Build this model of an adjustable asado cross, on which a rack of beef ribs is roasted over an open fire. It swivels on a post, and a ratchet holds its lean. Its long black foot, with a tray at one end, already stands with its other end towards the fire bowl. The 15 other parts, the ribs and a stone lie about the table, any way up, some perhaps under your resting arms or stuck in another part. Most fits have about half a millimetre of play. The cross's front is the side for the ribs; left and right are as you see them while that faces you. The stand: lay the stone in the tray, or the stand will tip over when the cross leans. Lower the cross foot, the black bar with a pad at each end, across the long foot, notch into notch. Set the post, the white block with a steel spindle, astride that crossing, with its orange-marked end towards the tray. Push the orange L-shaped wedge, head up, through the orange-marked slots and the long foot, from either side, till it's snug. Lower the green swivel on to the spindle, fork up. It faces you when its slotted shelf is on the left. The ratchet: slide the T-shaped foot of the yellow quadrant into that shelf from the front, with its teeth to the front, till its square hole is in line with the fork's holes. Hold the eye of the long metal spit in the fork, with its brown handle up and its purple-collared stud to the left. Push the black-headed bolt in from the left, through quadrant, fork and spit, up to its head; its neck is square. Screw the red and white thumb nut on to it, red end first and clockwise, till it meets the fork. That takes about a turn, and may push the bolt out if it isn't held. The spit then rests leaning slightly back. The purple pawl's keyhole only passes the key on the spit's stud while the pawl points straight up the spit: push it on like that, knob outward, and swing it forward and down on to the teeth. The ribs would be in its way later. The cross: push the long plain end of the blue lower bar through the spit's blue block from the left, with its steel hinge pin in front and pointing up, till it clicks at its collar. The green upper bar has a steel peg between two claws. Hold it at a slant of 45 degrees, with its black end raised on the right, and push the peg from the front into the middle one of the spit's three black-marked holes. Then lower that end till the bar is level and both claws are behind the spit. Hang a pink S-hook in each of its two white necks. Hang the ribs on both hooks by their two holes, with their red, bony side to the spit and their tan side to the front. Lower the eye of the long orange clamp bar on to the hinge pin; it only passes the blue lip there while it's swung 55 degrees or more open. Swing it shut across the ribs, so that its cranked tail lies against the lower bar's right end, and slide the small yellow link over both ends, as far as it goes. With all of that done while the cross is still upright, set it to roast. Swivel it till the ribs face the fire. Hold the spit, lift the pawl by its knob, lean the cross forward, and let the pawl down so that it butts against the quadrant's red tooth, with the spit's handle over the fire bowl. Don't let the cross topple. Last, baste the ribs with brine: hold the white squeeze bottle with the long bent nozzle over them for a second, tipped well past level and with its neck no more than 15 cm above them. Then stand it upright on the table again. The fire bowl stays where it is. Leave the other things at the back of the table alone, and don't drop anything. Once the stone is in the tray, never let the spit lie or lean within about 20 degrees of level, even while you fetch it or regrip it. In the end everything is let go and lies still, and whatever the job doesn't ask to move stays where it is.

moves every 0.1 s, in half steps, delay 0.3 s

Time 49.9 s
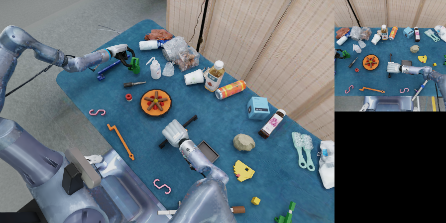C563 R507704318498600501432498574015e523607245 L454694420568571480527501596036e385604360

R506470497501504501513 L518464445501502499490
R508458494501506504512 L518468442500502500490
R514454494501508504508 L518472439500504500490
R508468497501506501500 L512480462
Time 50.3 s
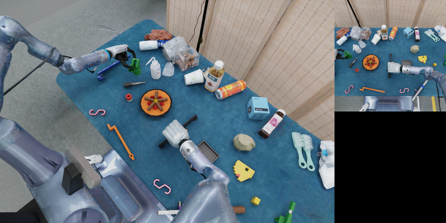C563 R507702316498600501433498574035e524604244 L457688410568570478529501596036e384597361

R511484494500508503525 L512480462
R515492490500512506525 L515476450500502500490
R520494488500514506515 L523472436
R510494493501508504505 L514480463501502499490
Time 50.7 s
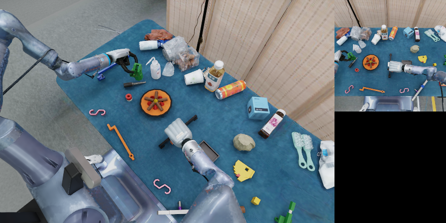C563 R510696315496600501437497577046e526598241 L460683399567570477531502595036e385593361

R513494490500510506528 L518482462501504499490
R518494487500514508528 L522480449500506500490
R525492483500518508516 L532476433499508499490
R515494490501512504505 L521482462
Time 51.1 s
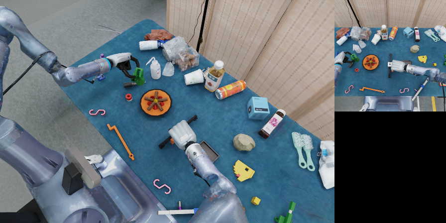C563 R513695313494600501443495582068e527598238 L463679389567570475533502594036e388590361

R521494487500514506506 L524488462501504499490
R528494483502520510506 L529488450500506500490
R539494477502524510505 L540486433499510499490
R522496486502514507500 L525490460501506499490
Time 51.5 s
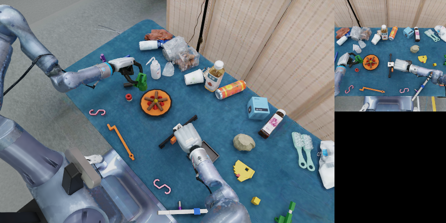C563 R517695310490599502452493587086e529598234 L468676379566570472537502593036e391590361

R527496487500516506500 L529494461501508499490
R535496484500520508500 L538496453500510500490
R545498477499524510500 L550494437499514499490
R531496485500516506500 L532496461501508499490
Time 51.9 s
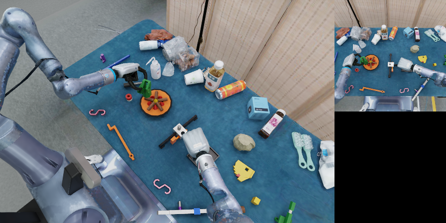C563 R523694306485599503464491593088e530598229 L473674369564570469542502591036e397592361

R532496487502516507500 L534500466501510499490
R538498484502520510500 L543504458500512500490
R552500478500526508500 L554504444500516500490
R532498487501516504500 L535502464500510500490
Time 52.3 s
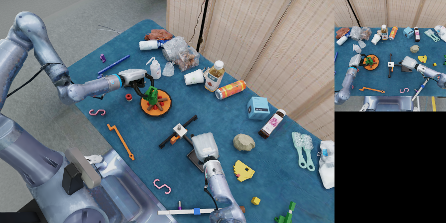C563 R530695302480598505477491597088e531598225 L481674360562570464549502587036e404594360

R532500487500516506500 L536504468500510497490
R542500485500520508500 L546508464501514499490
R553502480500526508500 L559510446500518500490
R535500487501516504500 L539504466500512500490
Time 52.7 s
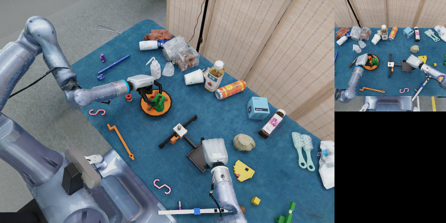C563 R538695298476597507491490599088e531599221 L489675352558571460556502583036e410596358

R535502487500516506500 L538506467499512499490
R545502485502520507500 L546508464501514499490
R555504478500524508500 L559510448501518499490
R532502487500516506500 L539504466501512499490
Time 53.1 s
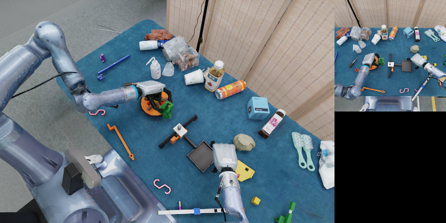C563 R546696295472595511506491599088e531600219 L498677344554571454563501577036e416598355

R539504485500518506500 L529512473499510499490
R555506481502526510500 L532524476500510500490
R558506478500524508500 L531526471500510500490
R553506480500524508500 L517512483
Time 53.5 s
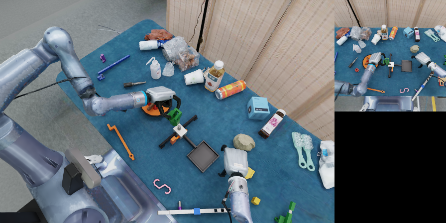C563 R555697291469594514520492598088e531601217 L506679337550571450570501571036e422600353

R558508478499526510500 L504502496
R553508480499524507500
R549506481500522506500
R544506484500522508500
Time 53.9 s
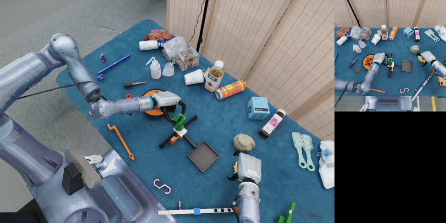C563 R567698286466592520538494592088e531603216 L510682333547571447574501568036e424603351

R544504484499518507500
R532504490500514506500
R518502496500508500500
R508508500501506501500
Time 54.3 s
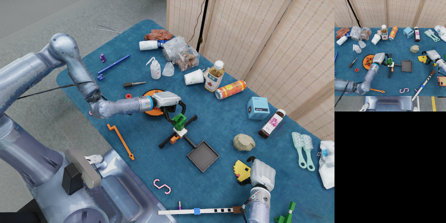C563 R577700282464590525553497585088e531605216 L510682333547571448574501568036e424603351

R506512503501506504500
R507516501500504503500
R503514503500504503500
R504512504500504503500
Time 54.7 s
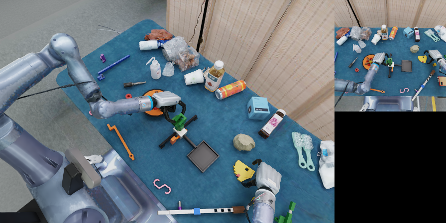C563 R582701280464589528559498581088e531606217 L510682333547571448574501568036e424603351

R504512504501506501500
R504512504
R501506504
hold
